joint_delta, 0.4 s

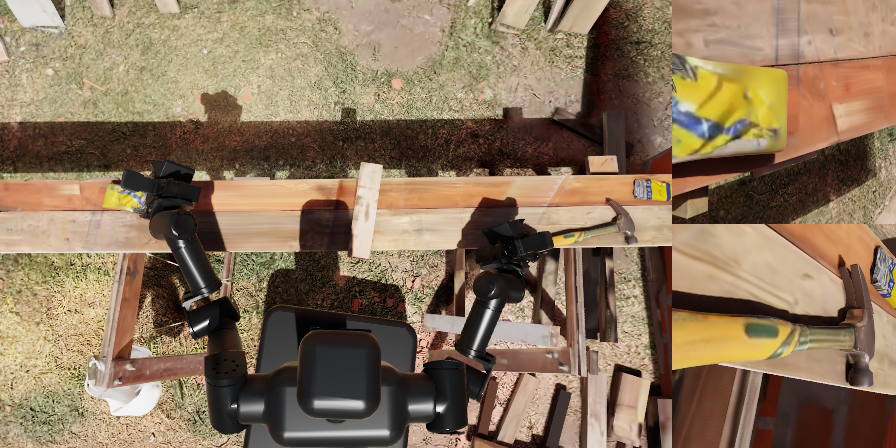R joints 5 -14 -26 -110 -52 36 -75, 381 -591 22, 18 -81 -56, -98 -22 0, 41. L joints -29 14 19 -85 55 41 90, 512 547 71, 11 70 -70, 99 -15 0, 105. Camera 149 5 1471, 20 0 -98, 0 -100 0

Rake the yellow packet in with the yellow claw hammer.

R489448454563483510554459 L500500500500500500500499
